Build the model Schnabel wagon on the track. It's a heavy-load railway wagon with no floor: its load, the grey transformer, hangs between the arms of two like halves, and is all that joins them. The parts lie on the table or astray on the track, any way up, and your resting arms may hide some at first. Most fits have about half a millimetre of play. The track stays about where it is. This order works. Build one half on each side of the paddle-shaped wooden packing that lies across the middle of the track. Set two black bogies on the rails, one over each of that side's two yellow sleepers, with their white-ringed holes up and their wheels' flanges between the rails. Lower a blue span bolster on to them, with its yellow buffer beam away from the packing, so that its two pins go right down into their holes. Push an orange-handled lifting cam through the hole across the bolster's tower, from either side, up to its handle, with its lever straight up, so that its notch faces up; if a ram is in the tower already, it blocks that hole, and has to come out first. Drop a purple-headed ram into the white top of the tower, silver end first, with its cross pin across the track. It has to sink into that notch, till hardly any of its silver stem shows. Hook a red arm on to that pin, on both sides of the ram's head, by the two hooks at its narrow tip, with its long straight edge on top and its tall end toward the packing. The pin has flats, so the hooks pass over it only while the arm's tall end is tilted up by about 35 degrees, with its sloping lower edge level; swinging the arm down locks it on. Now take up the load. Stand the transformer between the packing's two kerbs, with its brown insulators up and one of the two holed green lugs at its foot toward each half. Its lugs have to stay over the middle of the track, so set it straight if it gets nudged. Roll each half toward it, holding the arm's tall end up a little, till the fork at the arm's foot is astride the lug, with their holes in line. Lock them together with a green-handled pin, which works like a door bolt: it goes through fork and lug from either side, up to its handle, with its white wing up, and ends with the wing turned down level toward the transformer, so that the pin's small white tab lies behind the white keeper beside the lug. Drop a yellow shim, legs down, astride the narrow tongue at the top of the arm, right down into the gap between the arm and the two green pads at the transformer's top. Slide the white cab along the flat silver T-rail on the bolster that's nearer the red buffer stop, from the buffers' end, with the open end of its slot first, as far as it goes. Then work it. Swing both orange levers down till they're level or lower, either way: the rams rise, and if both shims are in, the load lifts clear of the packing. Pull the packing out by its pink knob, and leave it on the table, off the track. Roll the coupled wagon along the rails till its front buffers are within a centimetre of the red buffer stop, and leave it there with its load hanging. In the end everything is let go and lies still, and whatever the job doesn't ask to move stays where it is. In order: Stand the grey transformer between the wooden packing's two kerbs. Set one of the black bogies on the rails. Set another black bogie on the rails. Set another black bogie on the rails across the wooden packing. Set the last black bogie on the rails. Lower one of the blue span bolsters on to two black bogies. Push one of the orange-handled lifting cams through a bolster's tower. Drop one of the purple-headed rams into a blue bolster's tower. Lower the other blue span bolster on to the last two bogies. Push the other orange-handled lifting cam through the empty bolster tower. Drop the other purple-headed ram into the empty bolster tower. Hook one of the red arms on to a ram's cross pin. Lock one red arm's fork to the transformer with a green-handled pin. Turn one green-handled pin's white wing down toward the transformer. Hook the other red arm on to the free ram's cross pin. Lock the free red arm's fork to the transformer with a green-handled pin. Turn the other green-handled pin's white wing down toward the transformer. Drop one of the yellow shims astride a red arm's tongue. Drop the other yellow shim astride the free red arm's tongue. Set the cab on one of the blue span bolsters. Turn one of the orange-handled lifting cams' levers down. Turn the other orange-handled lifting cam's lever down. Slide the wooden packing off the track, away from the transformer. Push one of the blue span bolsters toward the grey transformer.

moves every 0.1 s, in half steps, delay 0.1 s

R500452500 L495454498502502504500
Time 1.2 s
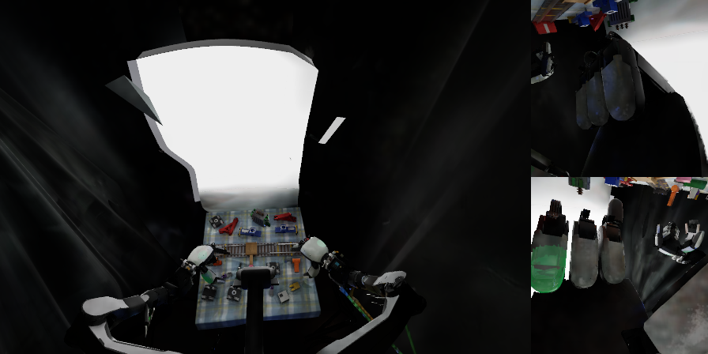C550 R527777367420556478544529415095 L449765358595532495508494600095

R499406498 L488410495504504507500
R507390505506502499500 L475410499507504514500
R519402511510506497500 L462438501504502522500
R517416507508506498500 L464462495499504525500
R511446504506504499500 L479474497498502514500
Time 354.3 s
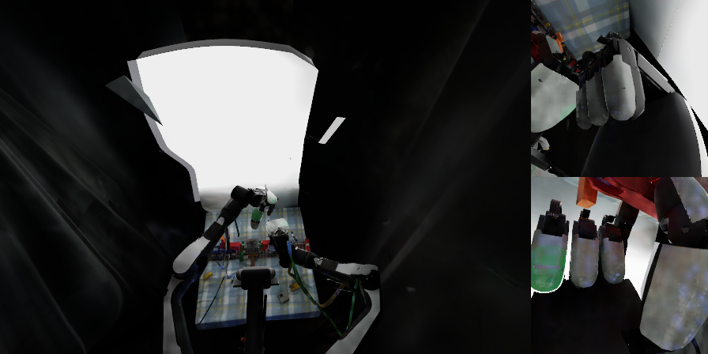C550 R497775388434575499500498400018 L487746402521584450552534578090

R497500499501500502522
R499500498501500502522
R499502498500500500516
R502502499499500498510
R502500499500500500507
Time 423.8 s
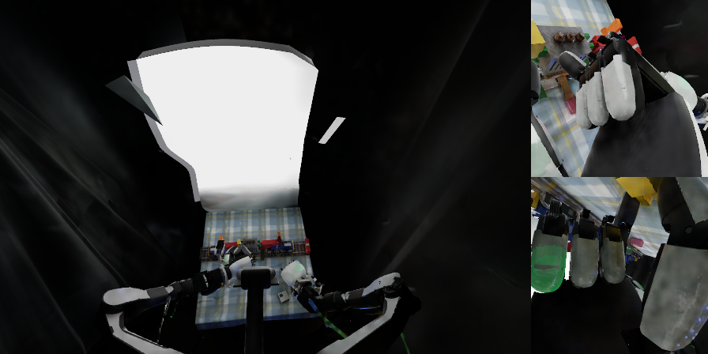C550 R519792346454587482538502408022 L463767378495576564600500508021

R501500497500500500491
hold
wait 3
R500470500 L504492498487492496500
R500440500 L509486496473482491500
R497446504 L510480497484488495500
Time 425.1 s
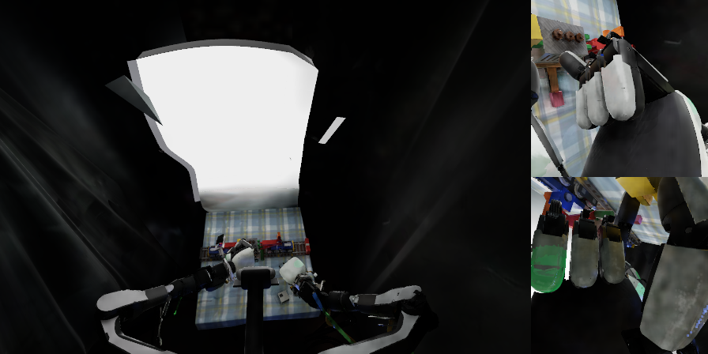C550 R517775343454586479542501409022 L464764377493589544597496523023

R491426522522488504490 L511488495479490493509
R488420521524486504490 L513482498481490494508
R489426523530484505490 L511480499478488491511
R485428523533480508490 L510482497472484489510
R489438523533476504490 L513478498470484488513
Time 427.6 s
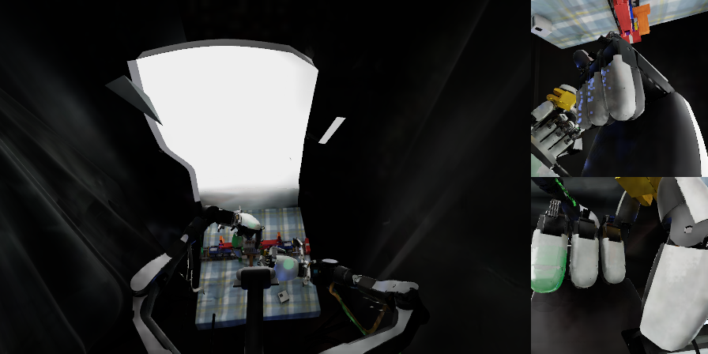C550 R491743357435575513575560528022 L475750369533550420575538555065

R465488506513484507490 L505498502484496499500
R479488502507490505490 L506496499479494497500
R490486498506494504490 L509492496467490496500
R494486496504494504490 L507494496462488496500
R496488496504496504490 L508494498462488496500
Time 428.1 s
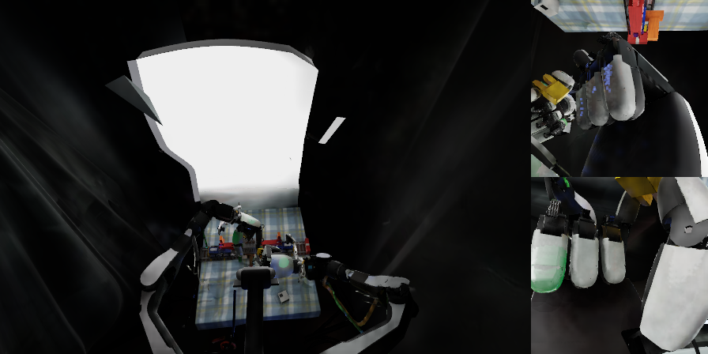C550 R487743358433573513572560535022 L476748368540529413572548550065

R496488497504496504490 L510494497462490495500
R496488496504496503490 L511494499462490495500
R496492497 L510494497460488495500
R499494498 L510494497462488495500
L506498499477494498500
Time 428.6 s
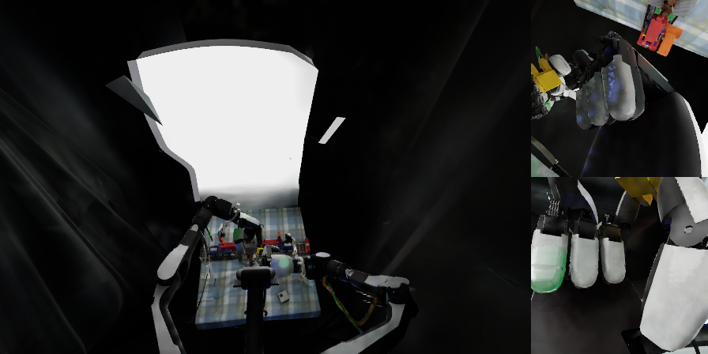C550 R486742357432572513571560537022 L478746367550497413571559539065

L503502501491498500500
L504500500
hold
hold
hold
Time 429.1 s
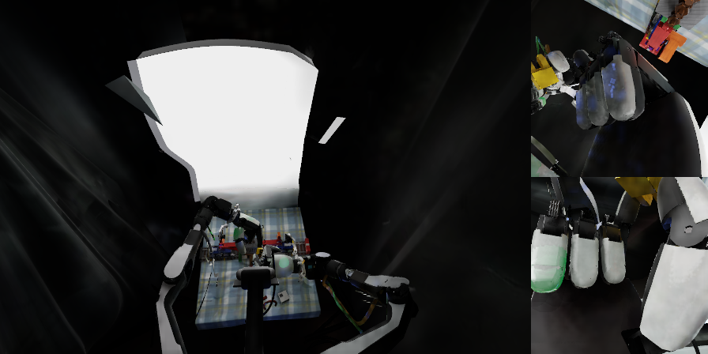C550 R486742357432572513571560537022 L478746367551493414571560537065

L512494496493504504475
L523486493486506507475
L538474488491506504482
L549466482498504501494
L537468484
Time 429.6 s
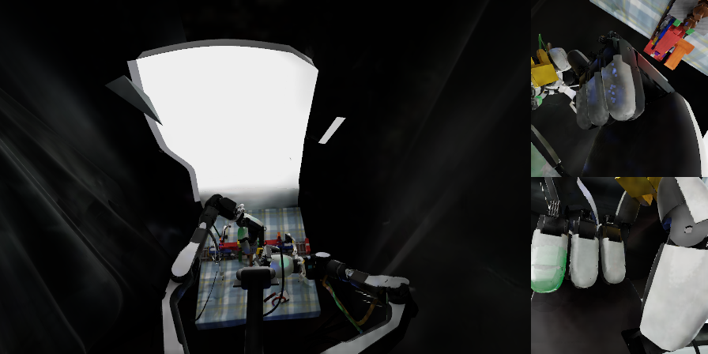C550 R486742357432572513571560537022 L484742365549488414569566531045

L521478488
L506488495
L501494497
L499494498
L501494497
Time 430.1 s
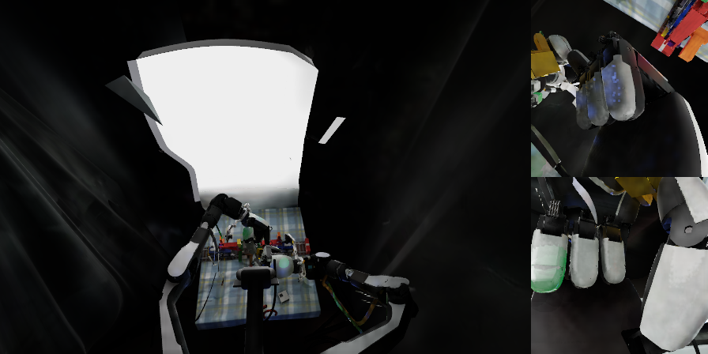C550 R486741357432572512570561538022 L486741364549490413569565532045

L501494497
L501494497
L502494499
L502494499
L500496500
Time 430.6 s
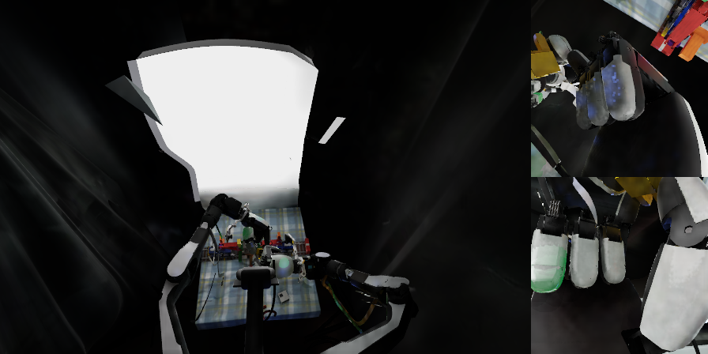C550 R486741357431572512570561538022 L486740364549490413569565532045

hold
hold
hold
L499500498499500498466
L499500498499500498466
L499500498500500500476
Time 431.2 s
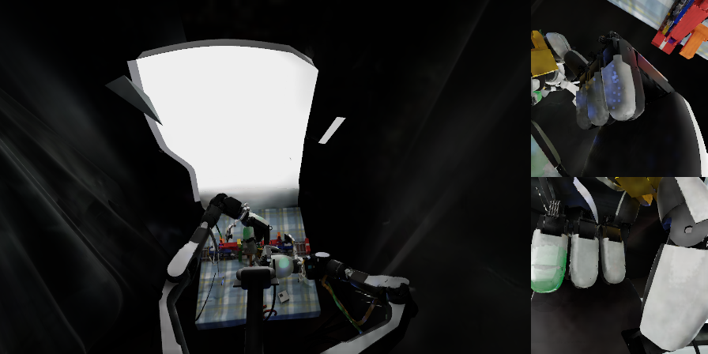C550 R486741357431572512570561537022 L486740364550490414570564533028

L500500496498502501485
L501502497500502500490
L501502497500500500490
L501502497500500500490
hold
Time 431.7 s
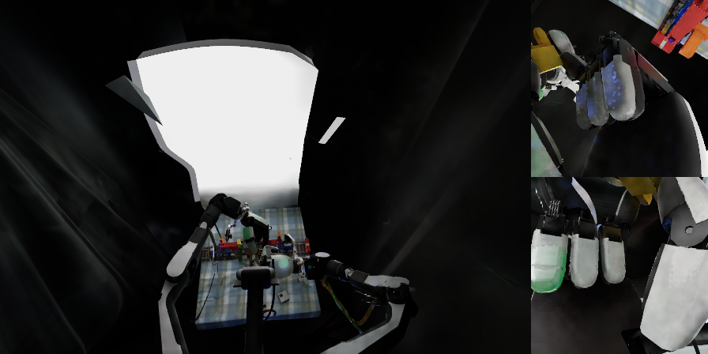C550 R486742357432572512570561537022 L486740364550490414570564532023

hold
hold
hold
R501500502500500500520
R501500502500500500520
R511496490500500500515
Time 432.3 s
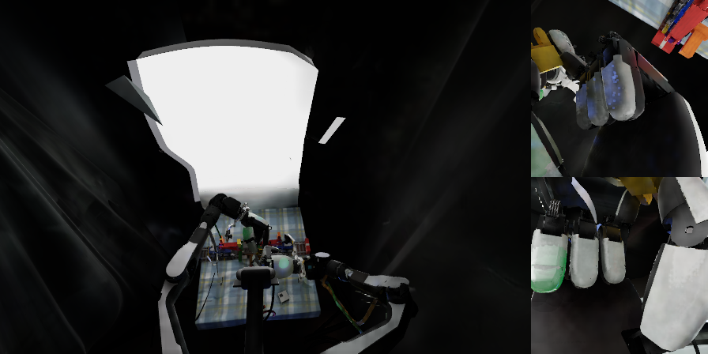C550 R486741356431572512570561538026 L486740364549490414570564532023

R521494480500502500510
R528486466498500501508 L498506505
R530488461497498499506 L495506507
R526488462498498501505 L495504507
R519490466498496501505 L497500508
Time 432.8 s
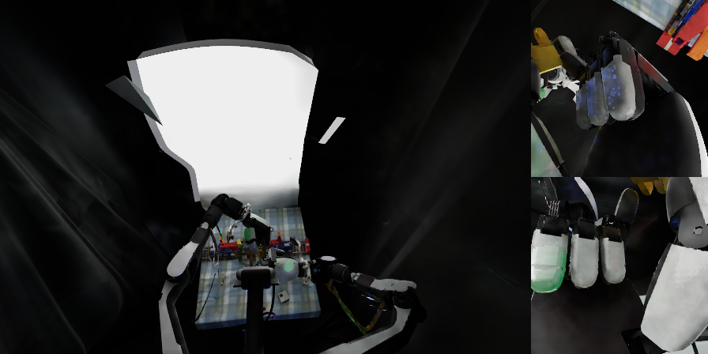C550 R492739353432572515571560536032 L487739363548489413570564530022

R512492470498496501505 L498500505
R509492473498496501505
R507494474498496501505
R507492474
R505494475
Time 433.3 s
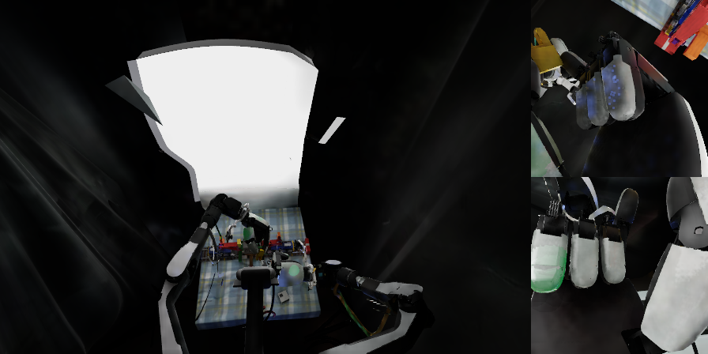C550 R495738349432572515572560536032 L487739363549489413570564531022

R505494475
R502496481
R499496485
R496496487
R496496487496494502500
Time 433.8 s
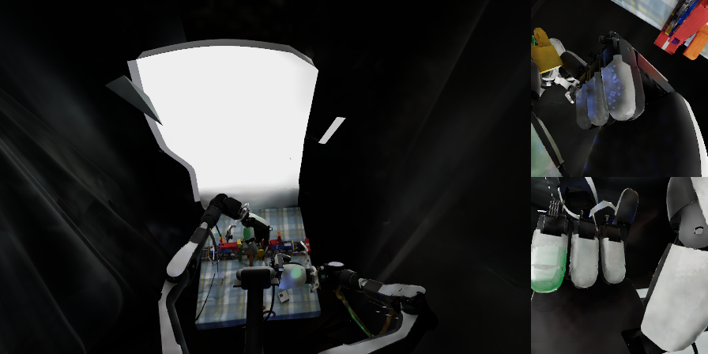C550 R496738348433572515572559536032 L487739363549489413570564531022

R496498487496494502500
R496498487
R496498491
R496498493
R498500496
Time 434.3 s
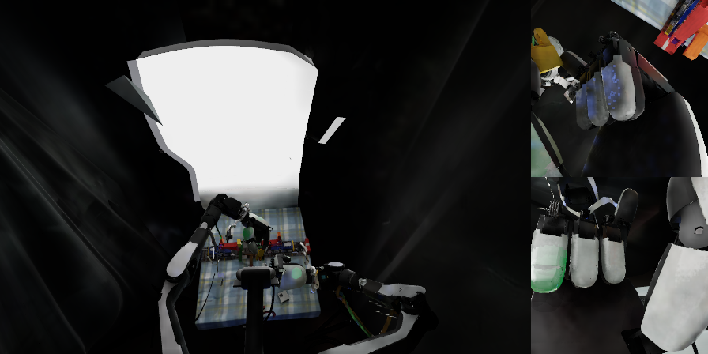C550 R496738347432572513571560537032 L487739363549489413570564531022

hold
hold
hold
L499500521511490504490
L498502541522480504490
L497498544530474505490
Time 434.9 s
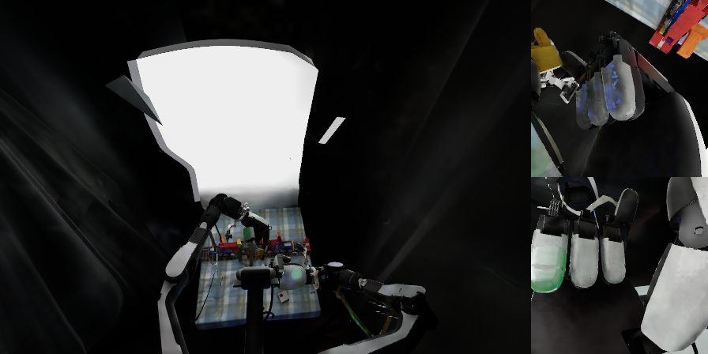C550 R496738346432572513571560537032 L486741367554496416566564540022

L495496536531472505490
L495498527531474505490
L494500523531474505490
L493500521531474505490
L494500519531474505490
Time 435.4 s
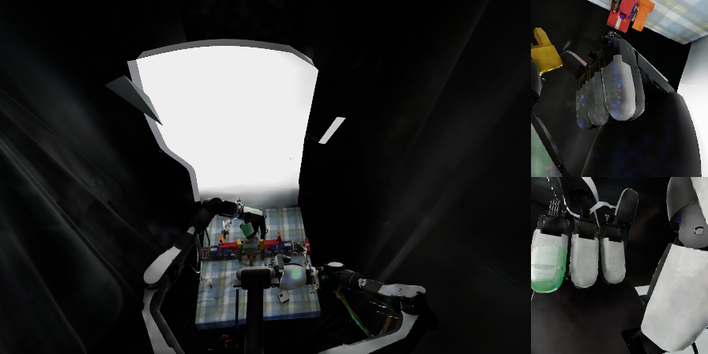C550 R496738346432572513571560537032 L486741375572519434549553569022

R510500524503508487510 L496502518531474505490
R521500546503516474510 L496504515533476504490
R526494556502526468517 L497508513531478505490
R526492552500530469515 L498510510531478505490
R521494541496530473519 L500514509530478505490
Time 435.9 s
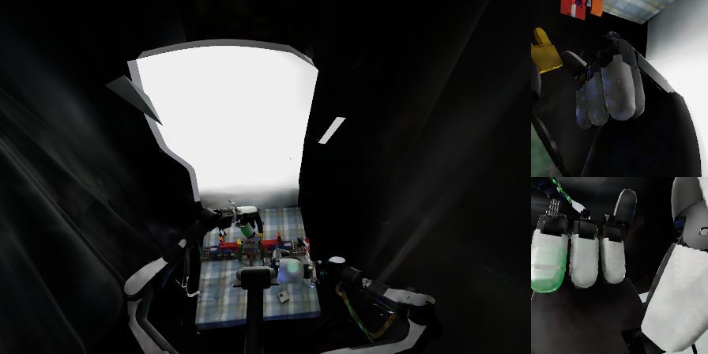C550 R499739354449585517585546526042 L485743382584537461527534590022

R519496538493532477515 L501518506528480506490
R518496536491534482517 L500520504526482507490
R516498532490534485514 L502522504523482506490
R512500530489536487516 L504530503523484506490
R507500528490536489513 L504536503522484509490
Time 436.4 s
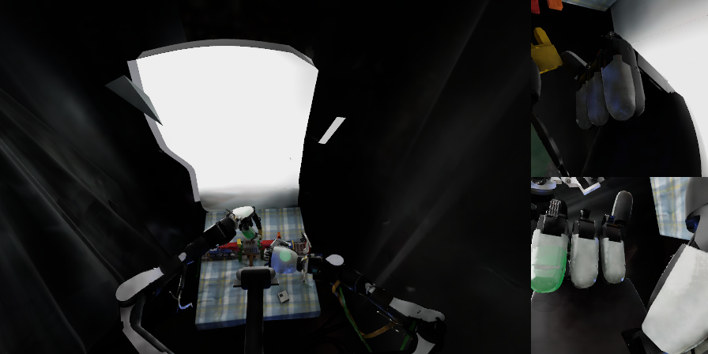C550 R503740362469593518595532495058 L485746386588545489506512599022

R506502526488536495515 L502556504521484510490
R504502525489536496512 L502574508520482508490
R501502515495522498510 L504558498510492506490
R499500516498520501512 L504558491
R502508517490530503511 L504556498
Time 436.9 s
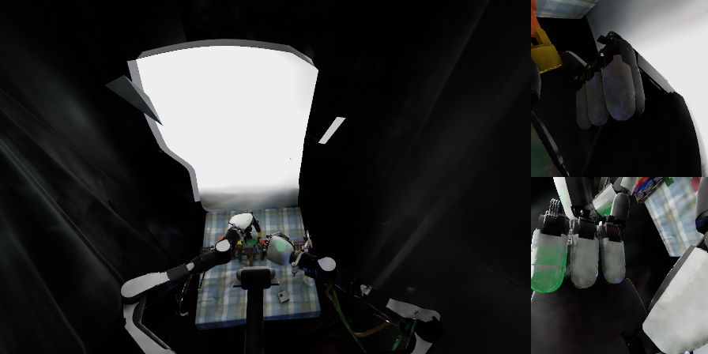C550 R505742367477596517591528469069 L485758388587549505495499600022

R505514520488536504514 L502544499
R503516519489536505511 L499524498
R500516518492536511514
R503514523498536510511
R506518526502534508514
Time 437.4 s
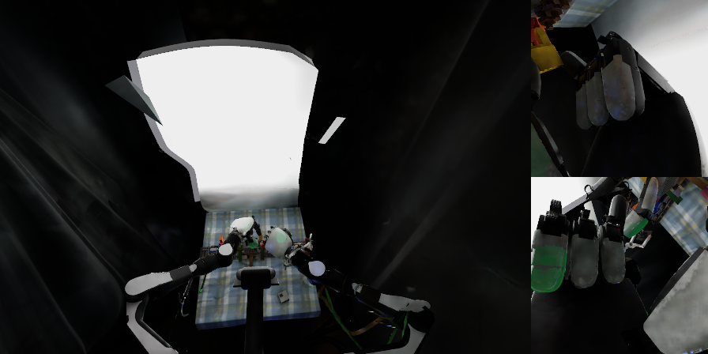C550 R508745373475595516573529438082 L485764388587549504495500600022

R507524523497536513512
R506530521499534516509
R507532523500534518507
R508544525504534516505
R507552523504532518505
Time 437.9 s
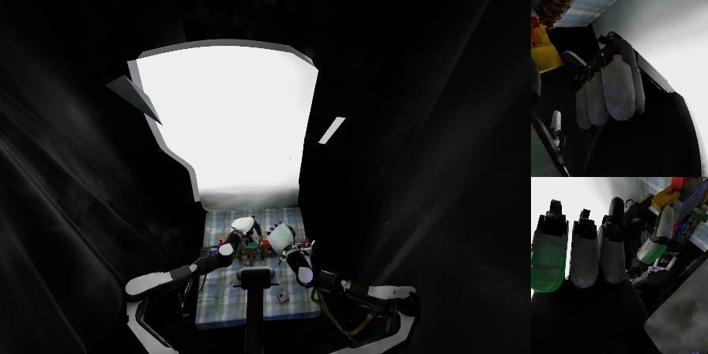C550 R510752378465591523545538419089 L485764388587549504495500600022

R502538513503518510500
R499536507501510502500
R499534507500506500500
R502538508498506501500
R501532506498506501500
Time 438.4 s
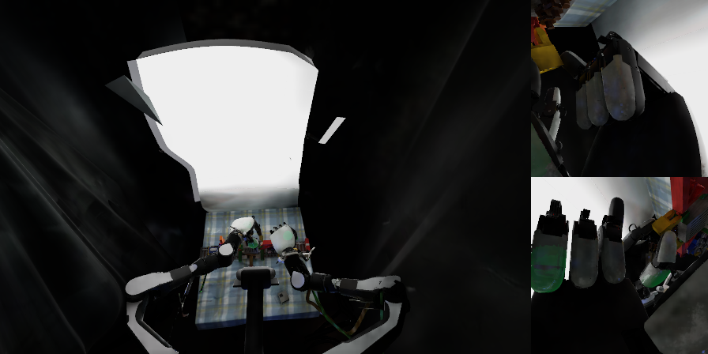C550 R511761381463589528534541415090 L485764388587549504495500600022

R501526506
R499522503
R499520503500502500500
R502518504
R502518504500504500500
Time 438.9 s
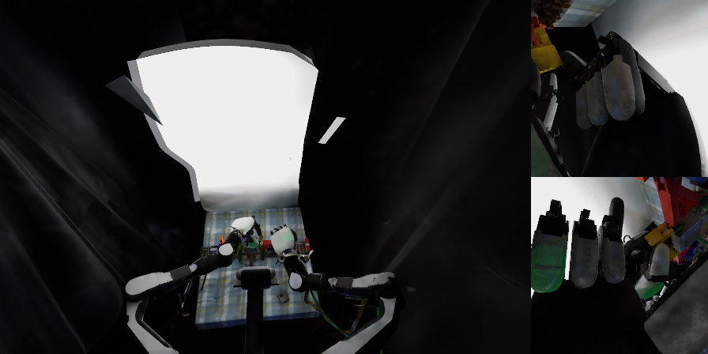C550 R511765382464589529532541414090 L485764388587549504495500600022

R501516502
R498510501
R498506501
hold
hold
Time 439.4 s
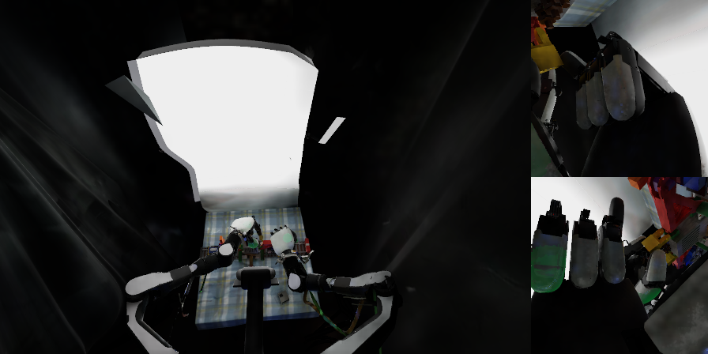C550 R511767382464589529531541414090 L485764388587549504495500600022

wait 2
L499500498509498504490
L499500498515498508490
L501504493510500506490
L504508489
L502506495
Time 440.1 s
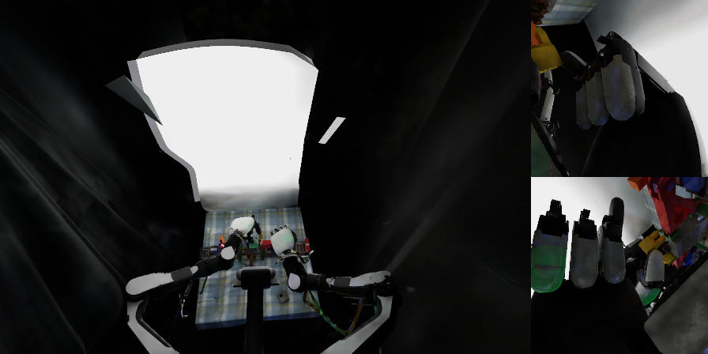C550 R511767382464589529531541414090 L485763388585552509495492600022

L499504498
L499504498
L501504497
hold
hold
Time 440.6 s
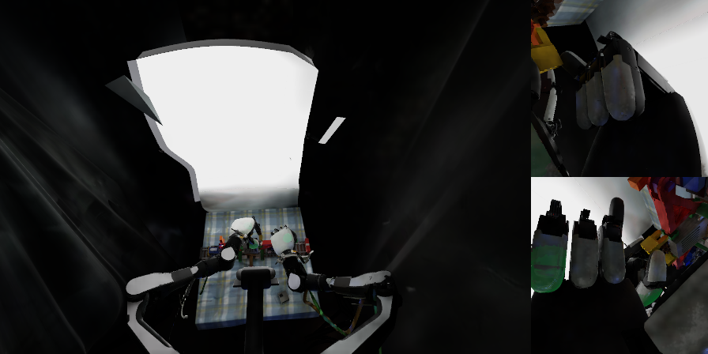C550 R512767382464589529531541414090 L485763388585552508495493600022

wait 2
L498506501
L497510504
L496510502
L496510502
L498512501
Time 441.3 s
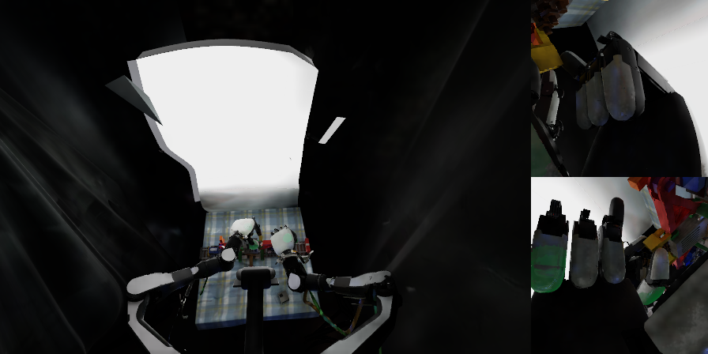C550 R512767382464589529531541414090 L485765388585552508495493600022

L498510501
L498506501
hold
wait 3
L500506500
L500512500
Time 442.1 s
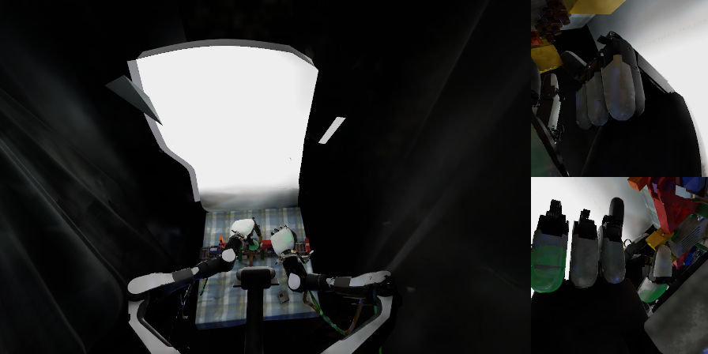C550 R512767382464589529531541414090 L485766388585552508495492600022

L500516500
L500510500
L500504500
hold
hold
